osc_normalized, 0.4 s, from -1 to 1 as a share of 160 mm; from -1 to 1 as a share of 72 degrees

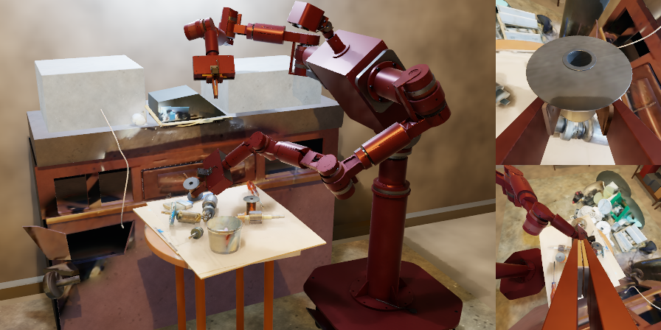R 461 -126 428, 14 67 -73, 98 -20 1, 0. L 564 -44 125, 64 -39 -66, -13 -90 41, 27. Camera 996 1681 857, -32 -88 -34, -94 34 0

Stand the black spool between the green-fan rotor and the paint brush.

[-0.028, -0.334, -0.005, -0.002, 0.001, -0.001, 1.00, 0.050, -0.306, -0.193, 0.231, -0.197, -0.258, 1.00]
